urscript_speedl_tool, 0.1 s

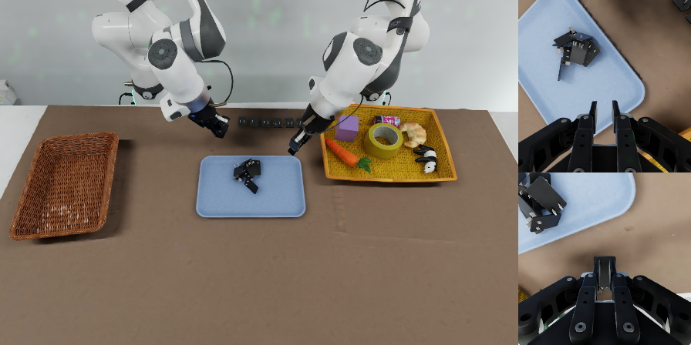R -107 773 709, 27 94 20, -89 17 41, 15. L 119 745 621, -34 94 0, 58 21 78, 21. Camera 868, 2 81 58, 100 -2 0

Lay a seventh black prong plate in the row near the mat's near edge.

speedl(in_tool([-0.114, 0.004, 0.025, -0.14, 0.24, -0.35]), a=5) # right
rq_move(255) # right
speedl(in_tool([-0.004, -0.103, 0.088, 0.12, 0.18, 0.26]), a=5) # left
rq_move(195) # left
